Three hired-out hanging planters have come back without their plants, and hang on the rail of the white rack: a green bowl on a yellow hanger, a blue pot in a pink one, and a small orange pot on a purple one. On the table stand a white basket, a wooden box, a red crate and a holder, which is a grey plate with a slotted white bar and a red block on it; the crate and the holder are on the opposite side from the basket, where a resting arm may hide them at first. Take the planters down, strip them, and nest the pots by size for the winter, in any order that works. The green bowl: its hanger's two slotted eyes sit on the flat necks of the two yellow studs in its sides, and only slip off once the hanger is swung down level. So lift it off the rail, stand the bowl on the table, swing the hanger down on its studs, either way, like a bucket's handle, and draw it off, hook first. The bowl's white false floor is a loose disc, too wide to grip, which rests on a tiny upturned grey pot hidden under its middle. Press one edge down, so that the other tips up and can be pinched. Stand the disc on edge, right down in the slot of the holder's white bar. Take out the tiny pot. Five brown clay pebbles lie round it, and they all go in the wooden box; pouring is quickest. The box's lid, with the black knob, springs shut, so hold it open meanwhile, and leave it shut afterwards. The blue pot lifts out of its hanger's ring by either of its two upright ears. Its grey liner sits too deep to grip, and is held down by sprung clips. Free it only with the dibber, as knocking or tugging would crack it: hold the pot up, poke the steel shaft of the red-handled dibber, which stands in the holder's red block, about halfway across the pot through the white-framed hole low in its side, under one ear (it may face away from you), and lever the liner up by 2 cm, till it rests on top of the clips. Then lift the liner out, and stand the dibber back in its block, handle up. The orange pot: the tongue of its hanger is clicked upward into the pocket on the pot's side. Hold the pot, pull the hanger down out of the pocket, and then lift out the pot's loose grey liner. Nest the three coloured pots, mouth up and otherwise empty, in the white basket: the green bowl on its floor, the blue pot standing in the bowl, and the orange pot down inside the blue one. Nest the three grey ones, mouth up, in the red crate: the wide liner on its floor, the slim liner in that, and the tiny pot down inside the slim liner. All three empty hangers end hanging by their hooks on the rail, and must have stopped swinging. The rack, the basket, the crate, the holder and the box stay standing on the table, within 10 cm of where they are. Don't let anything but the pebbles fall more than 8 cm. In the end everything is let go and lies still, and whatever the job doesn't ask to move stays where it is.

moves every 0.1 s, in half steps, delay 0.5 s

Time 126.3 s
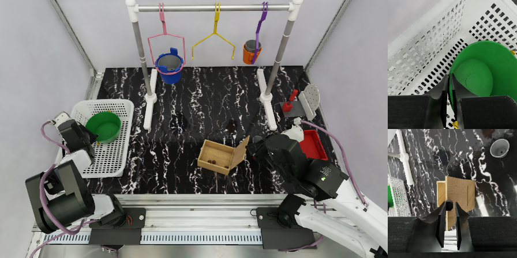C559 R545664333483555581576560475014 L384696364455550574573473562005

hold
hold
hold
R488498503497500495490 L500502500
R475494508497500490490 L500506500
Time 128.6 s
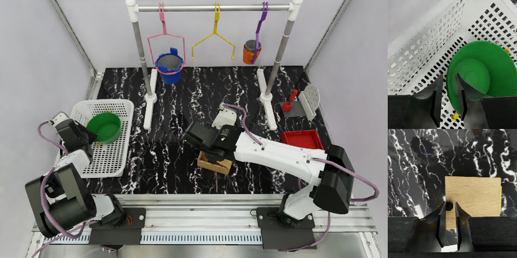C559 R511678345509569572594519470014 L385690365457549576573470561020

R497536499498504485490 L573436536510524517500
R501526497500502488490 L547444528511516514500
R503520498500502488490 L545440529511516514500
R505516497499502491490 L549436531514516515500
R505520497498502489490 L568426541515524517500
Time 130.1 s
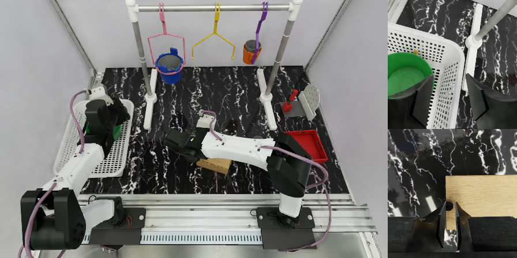C559 R505692347521570568595502469014 L426671380493536593597479515051

R508502498499502498526 L557434538517520513500
R508504498498500497524 L578428545518526515500
R507506496495498496500 L587426544520528514500
R507506496495498496500 L587426544520530514500
R507506496495498496500 L588424543520532514500
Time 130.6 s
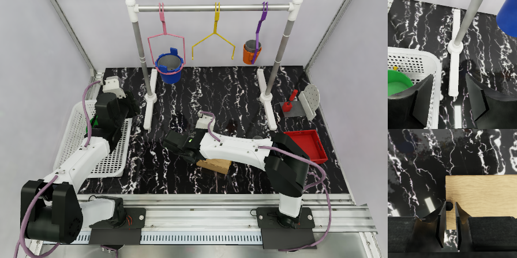C559 R505692347522569569595502468015 L435667385502532595599484504051

R516482500495498496500 L590424542520532514500
R525460504495498496500 L592426541520532514500
R533436508 L595428539519534512500
R553432520 L567442527515524510500
R575432528498496504500 L542454517513516506500
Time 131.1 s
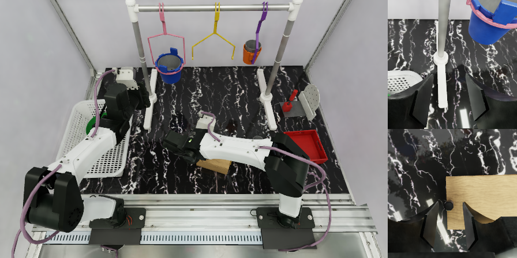C559 R505692347522568570594503467039 L449659392516527595599492486051

R589442533496496505500 L519466505509508504500
R572466520495494503500 L514468504508506502500
R561480520493490504500 L514468504508504502500
R554486521493488504500 L514468504507504500500
R566484526491488505500 L511472503507504500500
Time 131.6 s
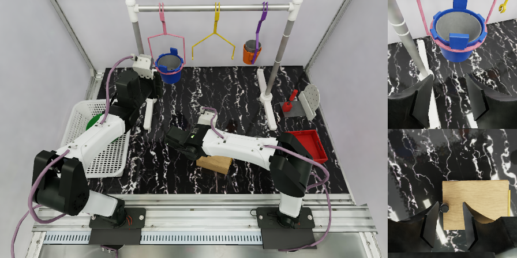C559 R510685350524568570594501467039 L462652398529522593596499470051

R552478525495492508500 L508482502
R549474524497490511500 L503494501
R549478524496486509500
R563482528496486509500
R550482526498488508500
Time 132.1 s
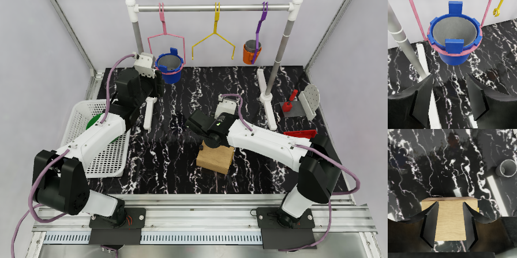C559 R525680355525569568594498467039 L463650399531520593595500469051

R547482528499486510500
R543484530499484510500
R556484536496484509500
R543484530499488510500
R538484533501484509500
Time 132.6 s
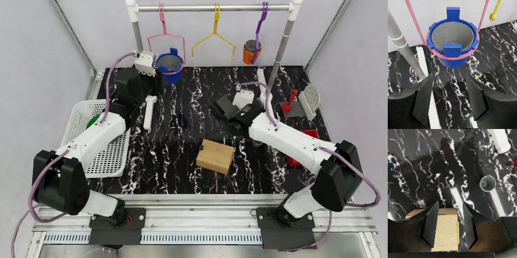C559 R541675362525570566594498467039 L464649399531519593595501468051

R537484539502482511500
R550482549502482511500
R541482541504486511500
R534480545504484511500
R532478553506480510500
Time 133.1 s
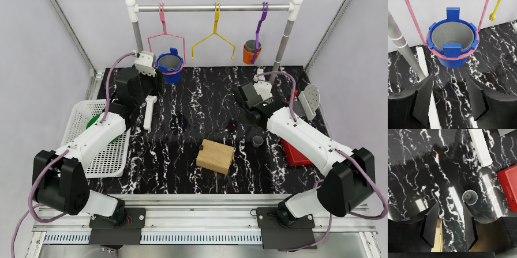C559 R553674367524573564595496468039 L464649399531519593595501468051

R543476565507480512500
R536478560508484509500
R531484561506482510500
R531486563505480509500
R544484574506480510500
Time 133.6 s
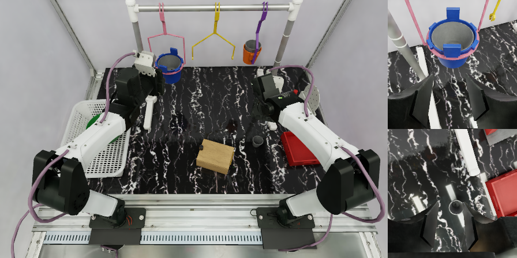C559 R564674372522576562596496471039 L464649399531519593595501468051

R538484564510484508500
R535484563510484508500
R534482566510482508500
R548480576510482508500
R541484562509484507500
